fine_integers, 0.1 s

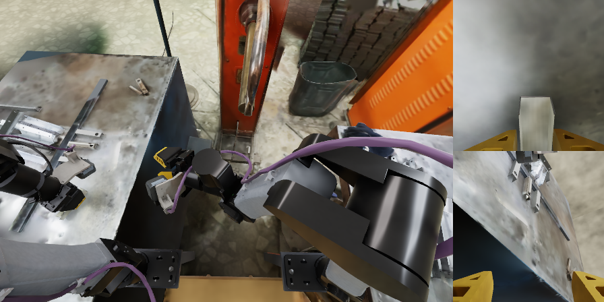R 230 185 89, 32 92 -21, 54 1 84, 48. L 159 429 23, 0 -1 -100, -44 -90 1, 18. Camera 48 7 539, 45 2 -89, 2 -100 -1
23026,18490,8941,-9795,-21402,-18862,4782,15912,42906,2260,30483,-7151,-22,1799

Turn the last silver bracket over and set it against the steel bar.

23058,18742,8994,-9718,-21441,-18922,4865,16262,43284,7052,30806,-6642,126,1157
